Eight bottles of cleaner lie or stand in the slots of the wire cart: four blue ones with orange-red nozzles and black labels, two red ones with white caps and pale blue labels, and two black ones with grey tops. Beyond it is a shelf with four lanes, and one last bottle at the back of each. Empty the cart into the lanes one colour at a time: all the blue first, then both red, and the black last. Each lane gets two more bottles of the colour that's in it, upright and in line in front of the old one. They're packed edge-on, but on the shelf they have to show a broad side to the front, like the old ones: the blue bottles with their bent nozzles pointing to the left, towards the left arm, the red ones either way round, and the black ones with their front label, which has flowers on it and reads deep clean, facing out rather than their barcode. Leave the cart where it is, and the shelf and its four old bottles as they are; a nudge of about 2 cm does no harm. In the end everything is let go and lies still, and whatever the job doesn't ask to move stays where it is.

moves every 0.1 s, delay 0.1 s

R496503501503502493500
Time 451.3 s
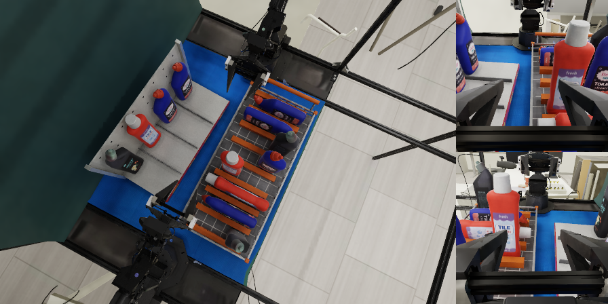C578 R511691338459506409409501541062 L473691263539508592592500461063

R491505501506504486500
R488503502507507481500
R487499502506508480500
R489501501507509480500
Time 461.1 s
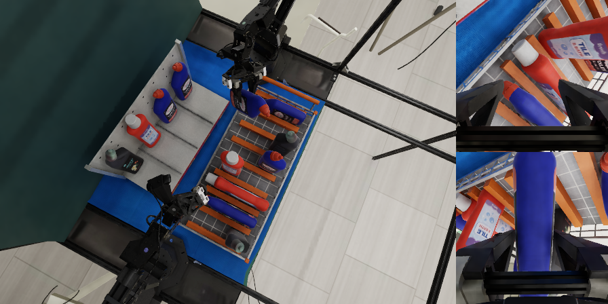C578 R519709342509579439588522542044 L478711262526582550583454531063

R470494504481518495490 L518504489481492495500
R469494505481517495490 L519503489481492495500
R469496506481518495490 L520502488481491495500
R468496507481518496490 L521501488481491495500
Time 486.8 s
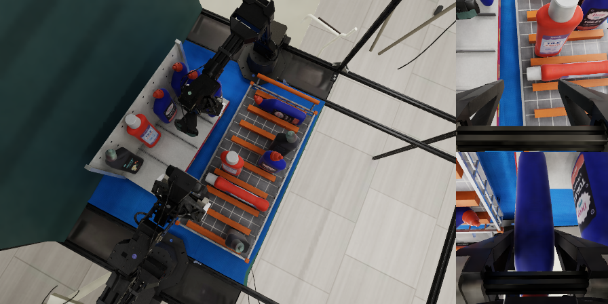C578 R490716346526585546415498552044 L482680266529575559587505451062

R499496502500501504490 L501502501
R499497501500501504490 L500502501
R500498501500501503490 L500502502
R500500501500501503490 L501502502
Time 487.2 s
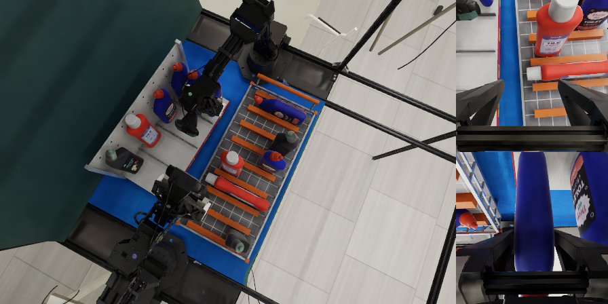C578 R489718347525585547415497552044 L482680266529575559587505451062

R499500501500501504490 L501502501
R499500501499501504490 L500502501
R499499501499501504490 L500502501
R499496501500501503490 L500502501
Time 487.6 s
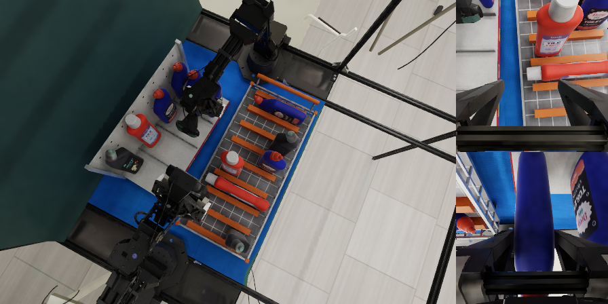C578 R489721347525585547414496552044 L482680266529576559587505451062

R500494500500501503490 L500502501
R499493500500501503490 L500502501
R500493500499501503490 L500502501
R499493500500501503490 L500502501
R499493500500501503490 L500502501
R499493500500501503490 L500502501
R500493500499501503490 L500502501
R499493500500501503490
R499494500500501503490
R499493500500501503490
R500493500499501503490
R499493500500501503490
R499493500500501503490
R499493500500501503490
R500493500499501503520
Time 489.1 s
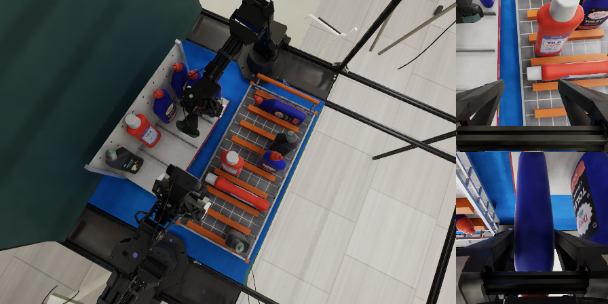C578 R489721347525585547414496552044 L482681266529576558587505451062

R499493500500501503520
R499493500499501503517
R500493500499501503500
R499493500499501503500
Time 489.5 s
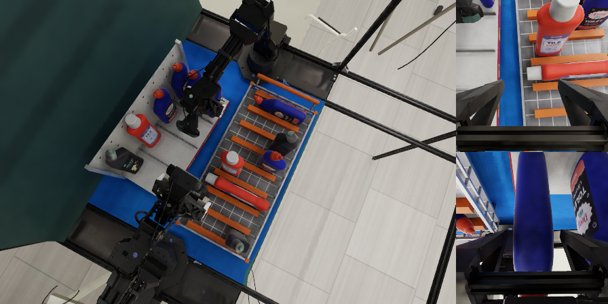C578 R489721348525584547414496552062 L482681266529576558587505451062

R499493499499501503500
R499493500499501503500
R496481493499501504500
R492469487498500504500
R492457478496494505500
R495452473494489505500
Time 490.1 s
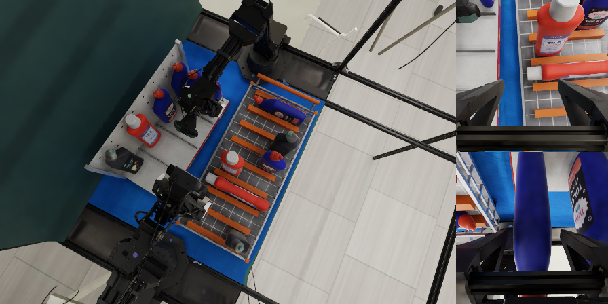C578 R488718346525584547415496552062 L482681266529576558587505451062

R512456475492483504500
R526463480492479504500
R535470486492478503500
R540473490491478503500
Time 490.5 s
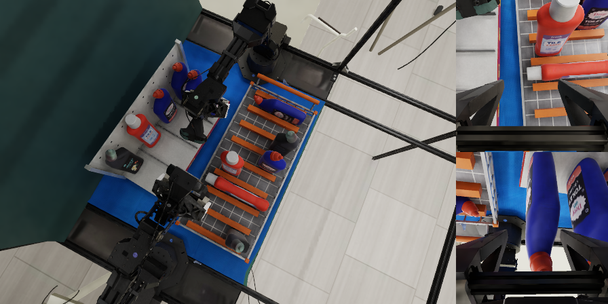C578 R490708339517587547407498536062 L482681266529576558587505451062

R529481496493486503500
R529485498494487503500
R533487499493484502500
R527487498494487502500
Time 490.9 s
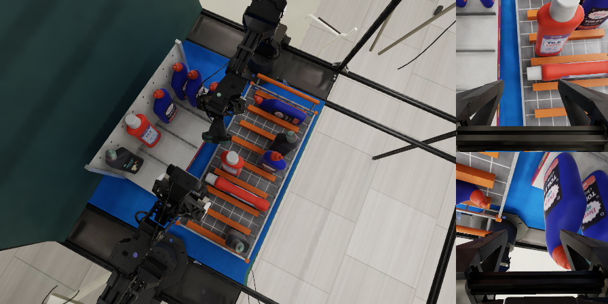C578 R502704337506590544401501513062 L482681266529576558587505451062

R532487497493485502500
R536489499493484501500
R529489500493487501500
R532490499493485500500
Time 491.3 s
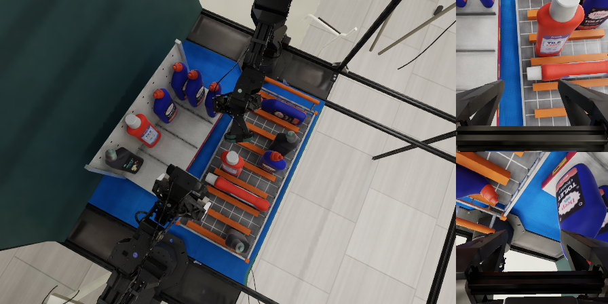C578 R513703336499592540400502494062 L482681266529576558587505451062

R535491500493483500500
R529491500494487501500
R532492500493486501500
R535493501492484500500
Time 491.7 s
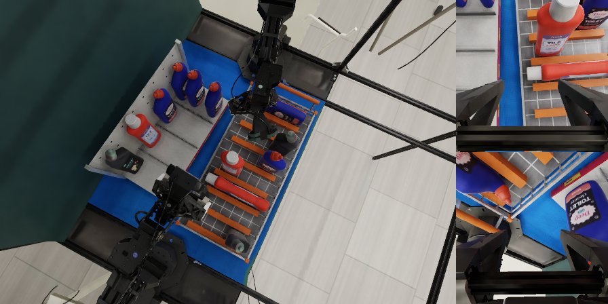C578 R523703336494593535403503476062 L482681266529576558587505451062

R529493501493487500500
R532495501493485500500
R535497502493483499500
R528496501494486500500
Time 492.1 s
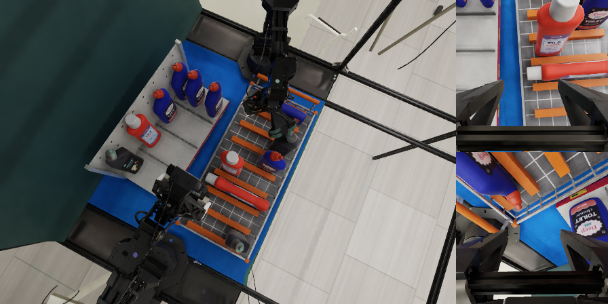C578 R531703337490595530408503462062 L482681266529576558587505451062

R530498502494485500500
R533501503493484499500
R527499502494487499500
R529503502494486499500
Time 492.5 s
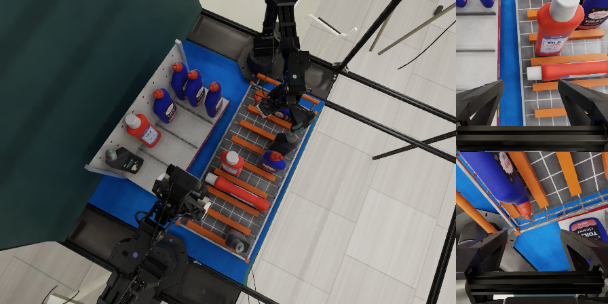C578 R543705337486596523419502442062 L482681266529576558587505451062

R531508503494484499500
R528506502494486499500
R528509504495485499500
R529513504495484499500
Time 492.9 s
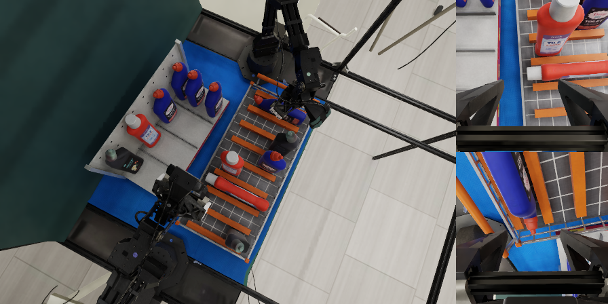C578 R552710338485597517430501428062 L482681266529576558587505451062

R527512504495486499500
R522514503495488499500
R517515503495490499500
R514514502496492499500
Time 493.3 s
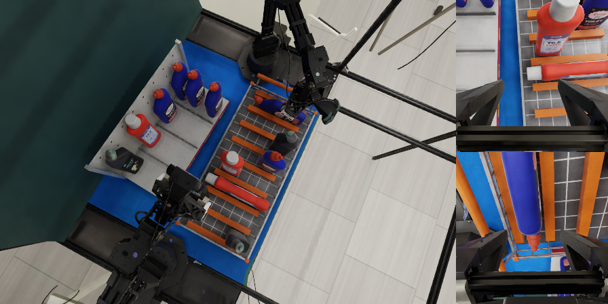C578 R560717340484598512443500418062 L482681266529576558587505451062

R513511502496493499500
R510507500496495500500
R506506500497497500500
R504505500
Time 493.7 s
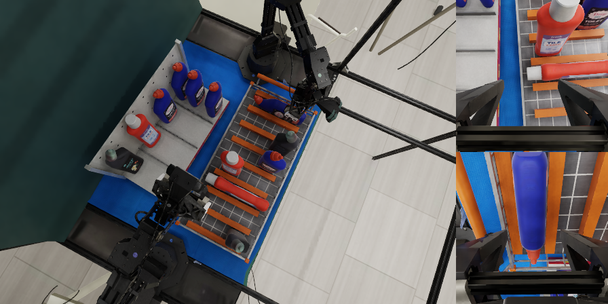C578 R563722341484598509449499414062 L482681266529576558587505451062

R502506500
R502505499
R502505499
R502505499
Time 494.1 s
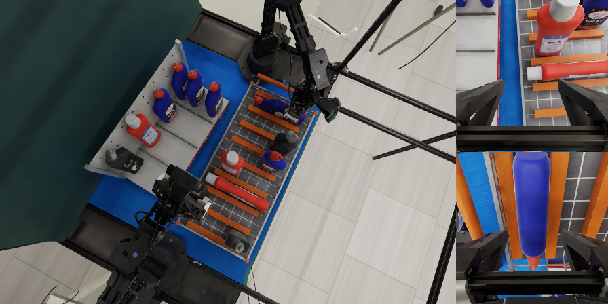C578 R563725341484598508450499413062 L482681266529576558587505451062

R502504499498499500500
R502501499
R502498498
R502497499
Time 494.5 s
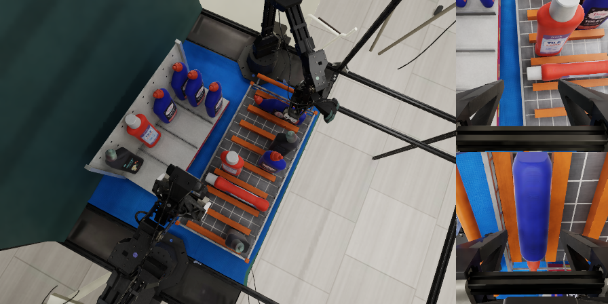C578 R563727341484598508450499413062 L482681266529576558587505451062

R502497499
R502497499
R502496498
R502496498
R502496498
R502496498
R503496498
R503496498
R502496498
R502496498
